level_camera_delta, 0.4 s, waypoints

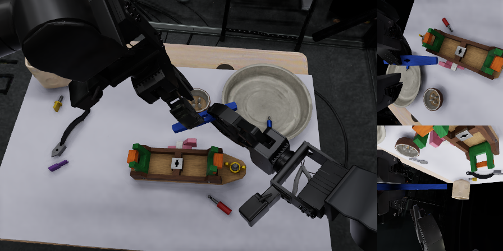R 55 568 279, -70 24 67, -25 -97 9, 11. L 9 528 277, 49 87 1, -26 14 95, 42. Camera 759, 0 91 41, 100 0 0

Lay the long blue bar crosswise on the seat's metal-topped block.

R498499502501499499489 L518537500499500501501
